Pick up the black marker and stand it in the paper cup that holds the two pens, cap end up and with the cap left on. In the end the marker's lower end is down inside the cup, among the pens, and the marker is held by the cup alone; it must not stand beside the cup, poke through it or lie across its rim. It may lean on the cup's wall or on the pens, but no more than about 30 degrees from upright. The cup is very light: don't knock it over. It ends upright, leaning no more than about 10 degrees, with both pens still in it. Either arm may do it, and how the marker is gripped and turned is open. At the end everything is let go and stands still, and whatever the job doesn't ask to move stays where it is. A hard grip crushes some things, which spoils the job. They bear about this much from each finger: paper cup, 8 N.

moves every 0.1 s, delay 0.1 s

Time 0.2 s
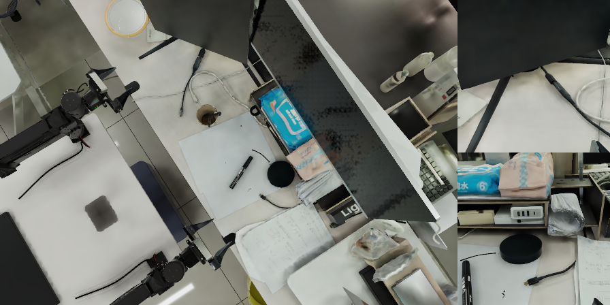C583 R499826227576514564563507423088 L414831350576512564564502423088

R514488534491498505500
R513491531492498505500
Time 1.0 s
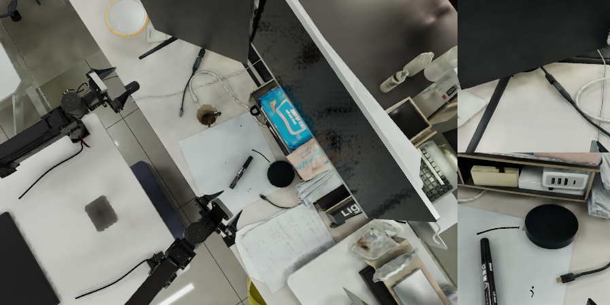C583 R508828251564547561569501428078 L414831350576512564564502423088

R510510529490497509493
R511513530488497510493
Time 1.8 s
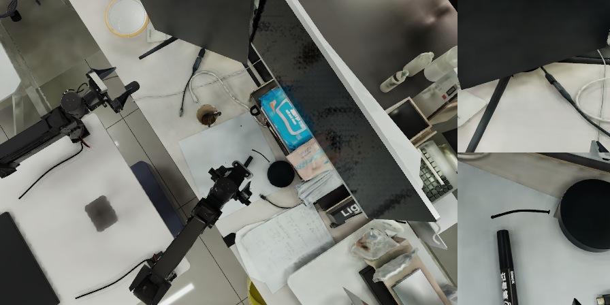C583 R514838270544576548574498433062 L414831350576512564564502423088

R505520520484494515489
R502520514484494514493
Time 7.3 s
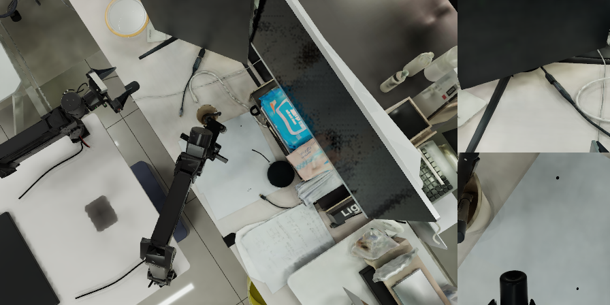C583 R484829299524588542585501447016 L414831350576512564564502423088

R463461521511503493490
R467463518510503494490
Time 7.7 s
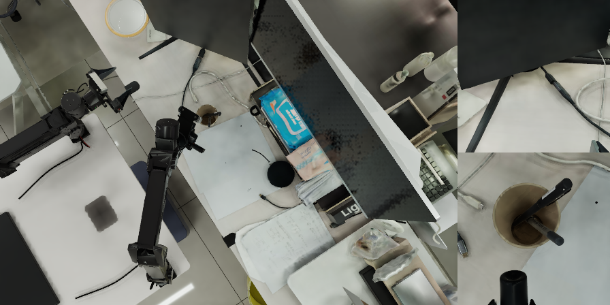C583 R470818307530581551585502448016 L414831350576512564564502423088

R505495498501503499490
R504495499
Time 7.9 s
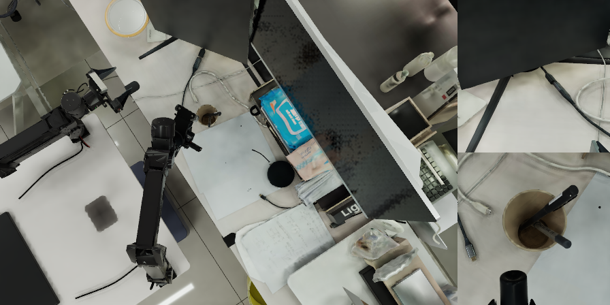C583 R470818307530581551585502447016 L414831350576512564564502423088

R503495499
R503494499
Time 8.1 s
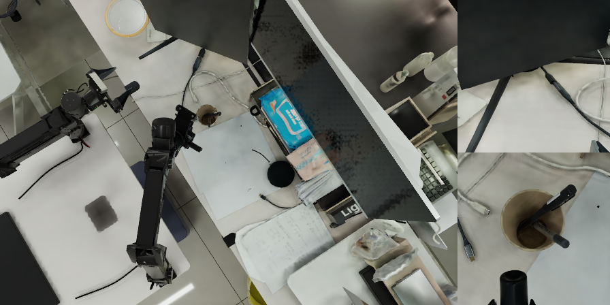C583 R470818306531581551585501447016 L414831350576512564564502423088

R502495500
R501495500
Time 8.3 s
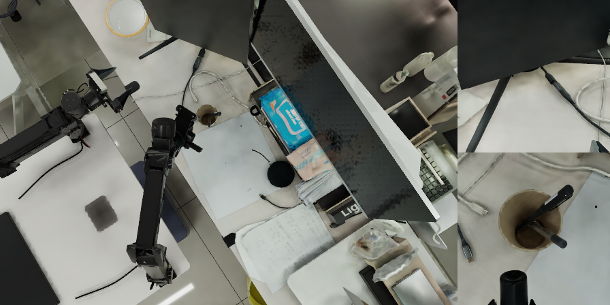C583 R471818306531580550584501446016 L414831350576512564564502423088

R501497500
R500498500
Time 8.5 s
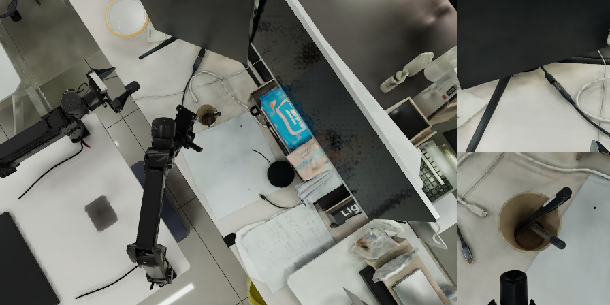C583 R471817306532580551584501446016 L414831350576512564564502423088

hold
hold
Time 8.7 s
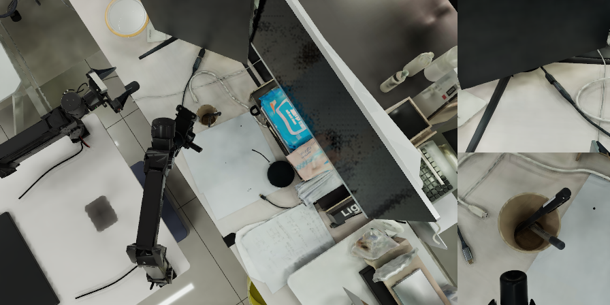C583 R471817306532580551584501446016 L414831350576512564564502423088

hold
R503496507504499497490
R505491513507499494490
R508486522512498489490
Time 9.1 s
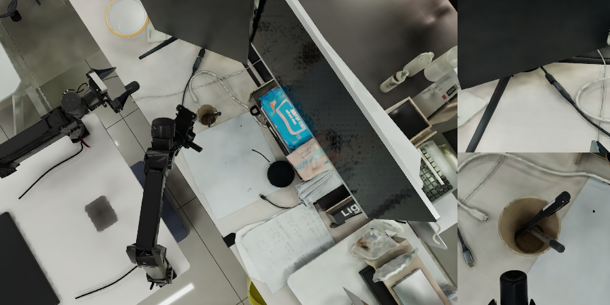C583 R472815308534577554584502445016 L414831350576512564564502423088

R509485527515497487490
R507484529516497486490
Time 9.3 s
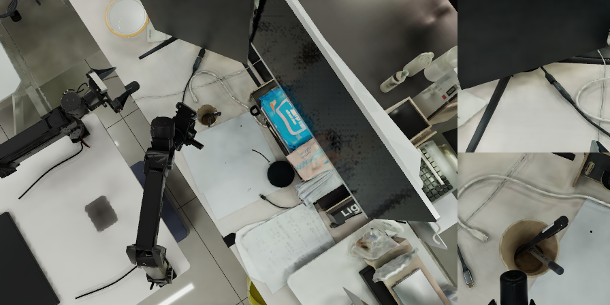C583 R474813312539570561584500446016 L414831350576512564564502423088

R507482528517497485490
R506482526517497485490
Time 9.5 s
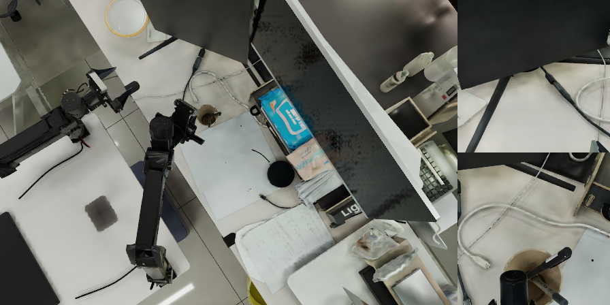C583 R475811317543559568585498447016 L414831350576512564564502423088

R505483524517497485490
R503484522517497485490
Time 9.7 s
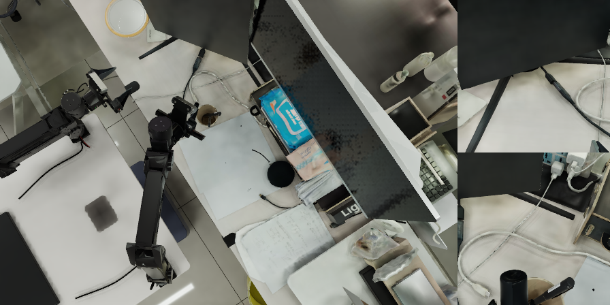C583 R476808321547548574586496448016 L414831350576512564564502423088

R501486520517497485490
R500488517517497485490
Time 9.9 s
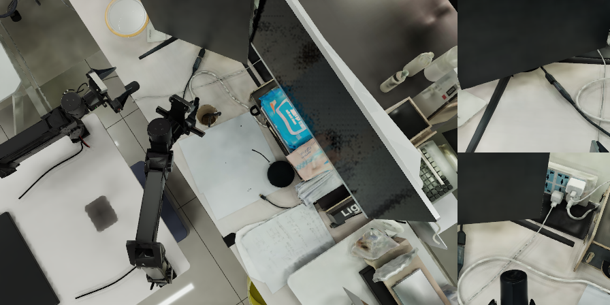C583 R477806325549536579586494449016 L414831350576512564564502423088

R499492514517497485490
R497495510517497485490
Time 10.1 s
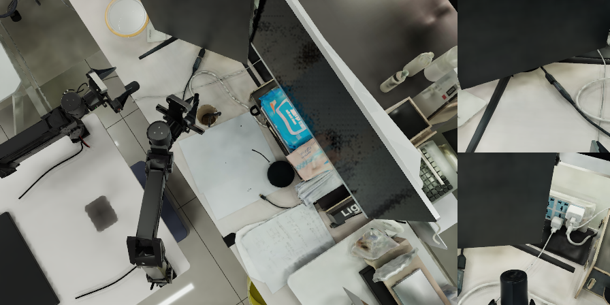C583 R477805327551524583586491450016 L414831350576512564564502423088

R495496508518497485490
R493498503518497485490
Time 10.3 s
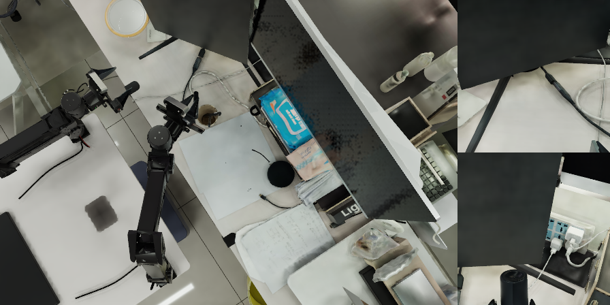C583 R477805329551510585586489450016 L414831350576512564564502423088

R491500499518497484490
R496511499512497489490
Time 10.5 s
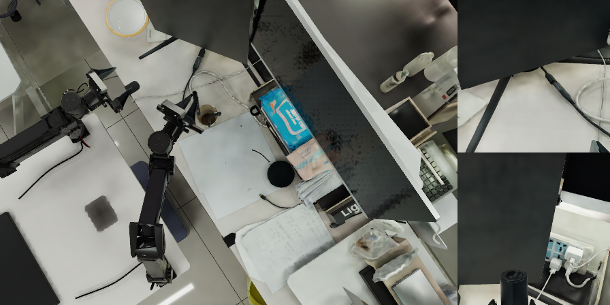C583 R476806328551497586585487449016 L414831350576512564564502423088

R500522501506498494490
R501531500502498497490
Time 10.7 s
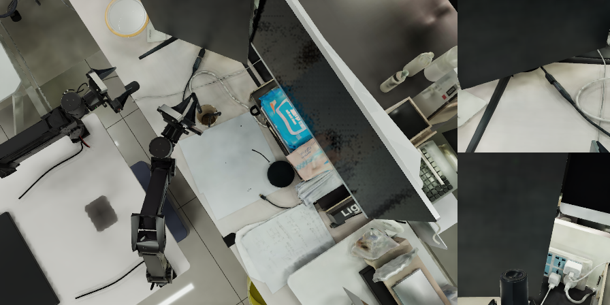C583 R476809329550491586585486450016 L414831350576512564564502423088

R502536497
R500534496
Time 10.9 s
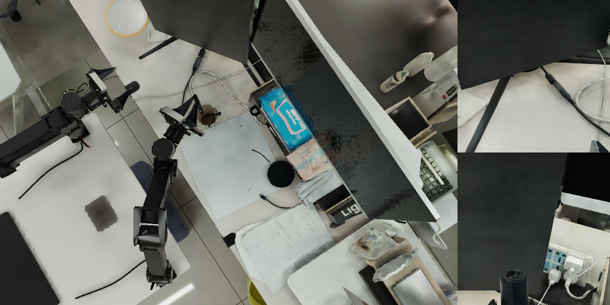C583 R477816328550491586585485449016 L414831350576512564564502423088

R498529496500498497490
R497519498500498497490
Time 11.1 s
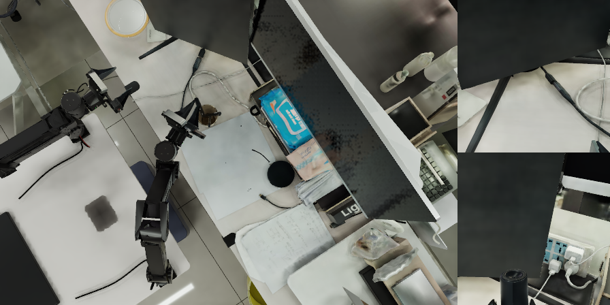C583 R477822327550491586585484449016 L414831350576512564564502423088

R497516499500498497490
R497515499500498497490
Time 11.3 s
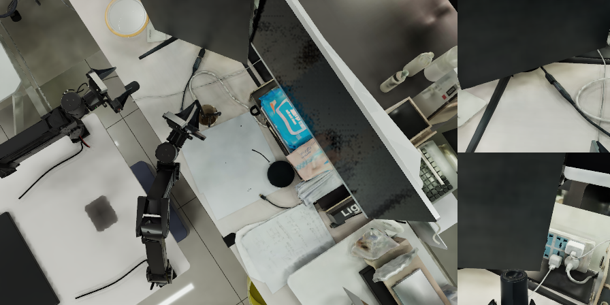C583 R477824327549490586585483450016 L414831350576512564564502423088

R497517498499499497490
R498514498
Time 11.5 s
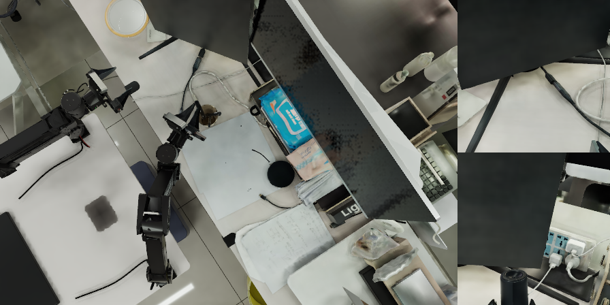C583 R477827326549490587585482450016 L414831350576512564564502423088

R498509499
R498509499
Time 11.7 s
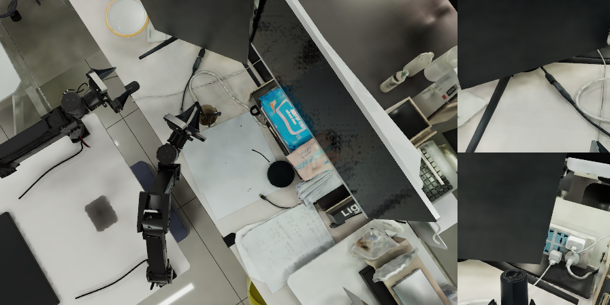C583 R477828326549490586585482450016 L414831350576512564564502423088

R499510498
R499511498
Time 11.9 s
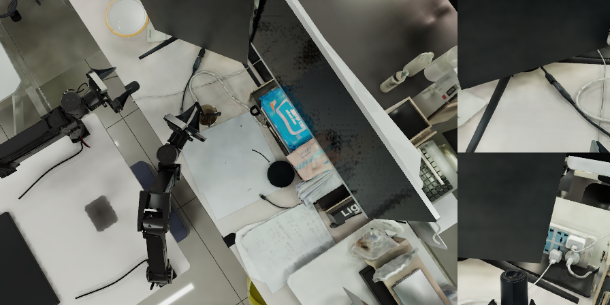C583 R477830326549490586584482450016 L414831350576512564564502423088

R499511498
R499509498
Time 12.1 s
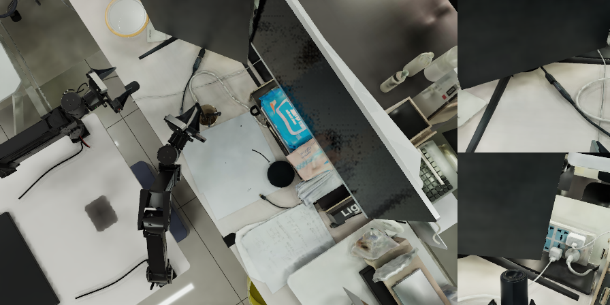C583 R477831326549490586584482450016 L414831350576512564564502423088

R499506499
R498504499
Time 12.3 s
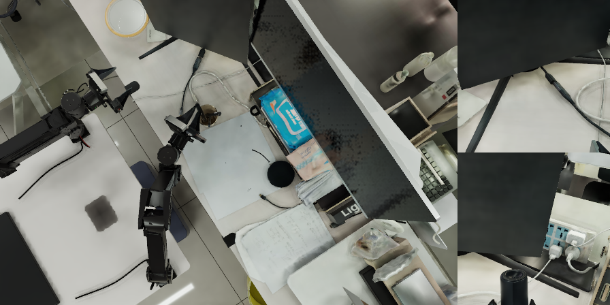C583 R477832326549490586584482450016 L414831350576512564564502423088

R498504499
R498504500
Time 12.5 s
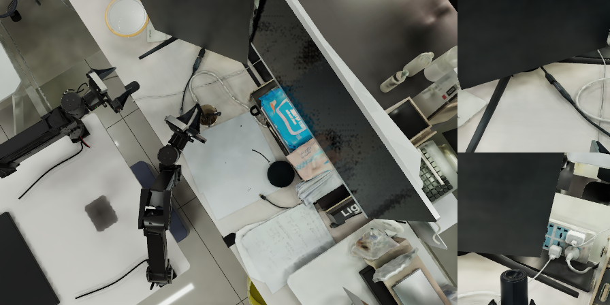C583 R477832326549490586584482449016 L414831350576512564564502423088

R498504500
R498503500
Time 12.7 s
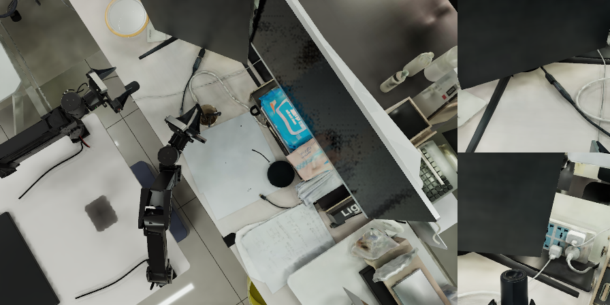C583 R477832326549490587585481450016 L414831350576512564564502423088

hold
hold
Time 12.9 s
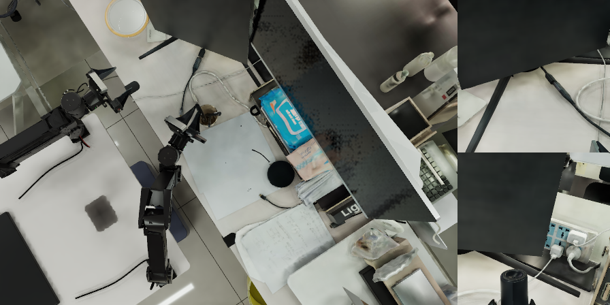C583 R476832326549490587585481450016 L414831350576512564564502423088

R500501500500499500521
R500500500500499500521
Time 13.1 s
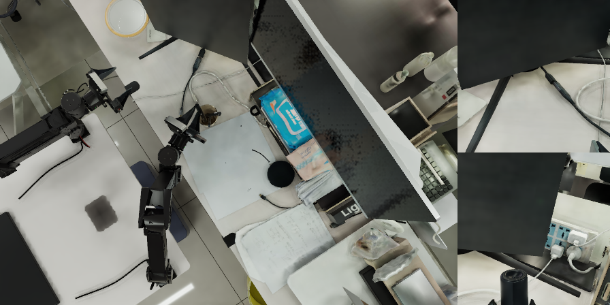C583 R476833326548490587585481451018 L414831350576512564564502423088

R500500500500500500517
hold
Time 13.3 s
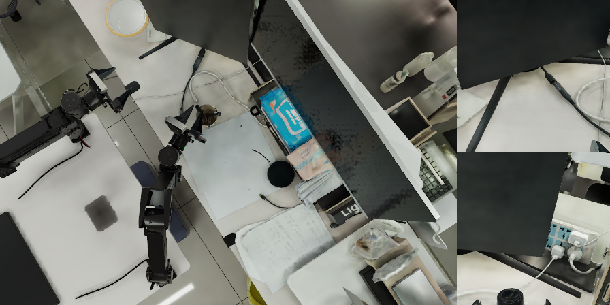C583 R476833326548489587585481451035 L414831350576512564564502423088

hold
hold
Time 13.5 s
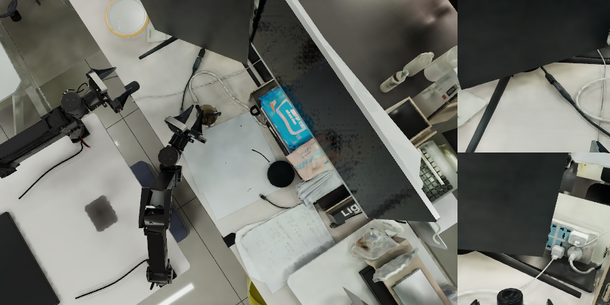C583 R477833326548489587585481451035 L414831350576512564564502423088

hold
R496494492
R491487484
R484474473501500500522
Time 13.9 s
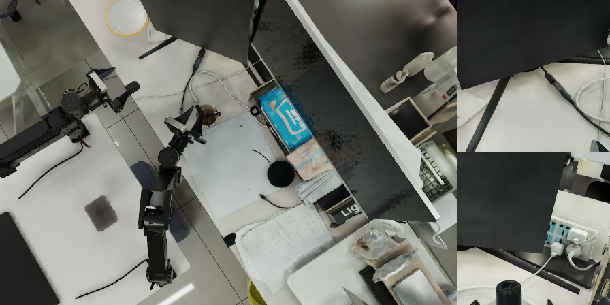C583 R475832323548491587585480451035 L414831350576512564564502423088

R479467466502500499522
R477465463502500499540
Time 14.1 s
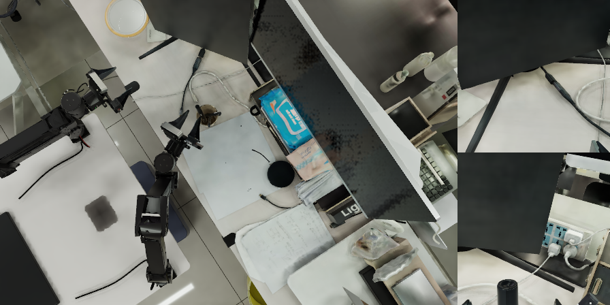C583 R472826316548490587585480451055 L414831350576512564564502423088

R478466462501500500531
R481471467500500500520
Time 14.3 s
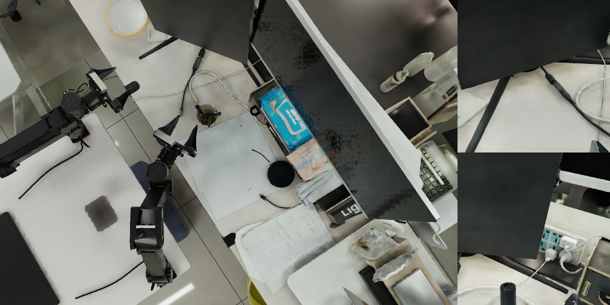C583 R467819309548489587585481451082 L414831350576512564564502423088

R484477471500500500505
R491489484
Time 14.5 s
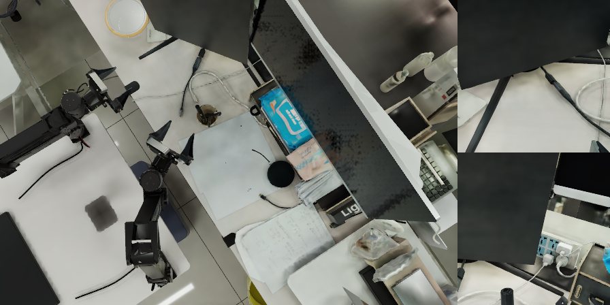C583 R464814303548488587585481451087 L414831350576512564564502423088

R497496494
hold
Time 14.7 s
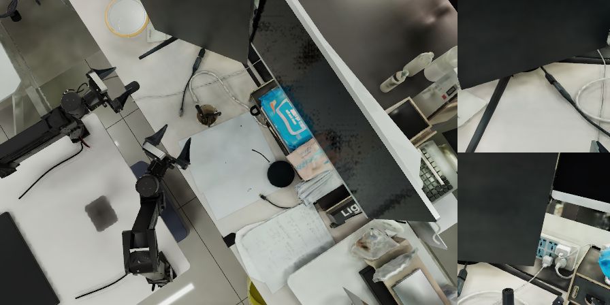C583 R463813302547488587585481451087 L414831350576512564564502423088

hold
hold
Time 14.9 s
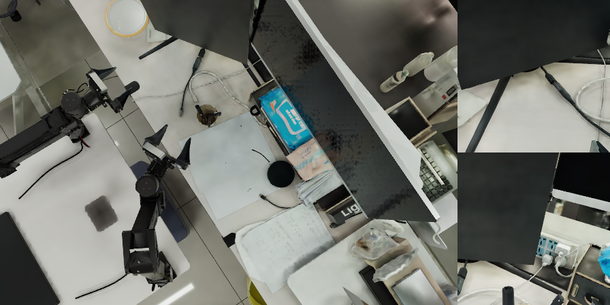C583 R463813302548489587585481451087 L414831350576512564564502423088

hold
hold
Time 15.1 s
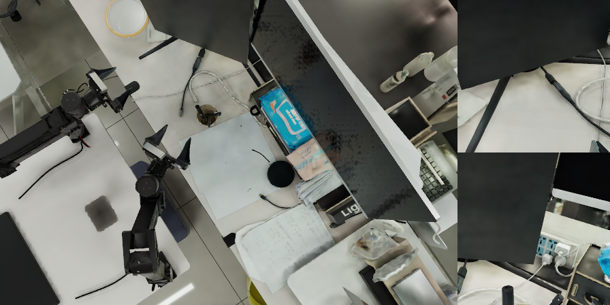C583 R463813302548489587585481451087 L414831350576512564564502423088

hold
hold
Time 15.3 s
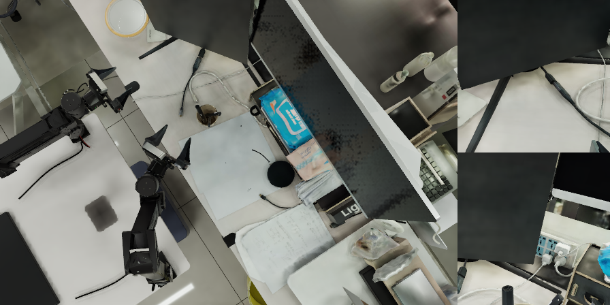C583 R463813302548489587585481451087 L414831350576512564564502423088

hold
hold
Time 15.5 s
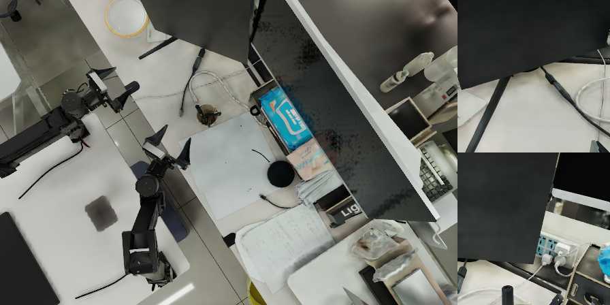C583 R463813302548489587585481451087 L414831350576512564564502423088

hold
hold
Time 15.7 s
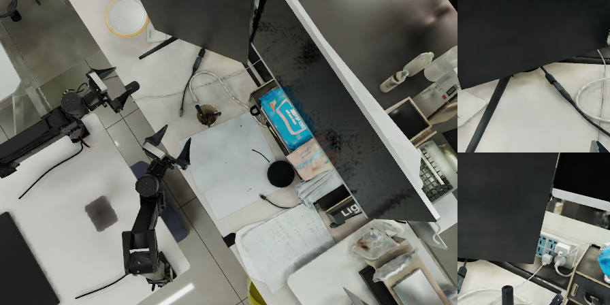C583 R463813302548489587585481451087 L414831350576512564564502423088

hold
hold
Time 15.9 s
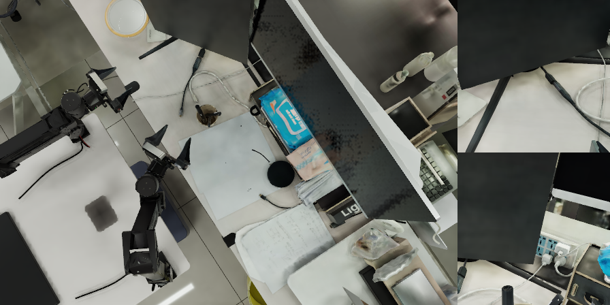C583 R463813302548489587585481451087 L414831350576512564564502423088

hold
hold
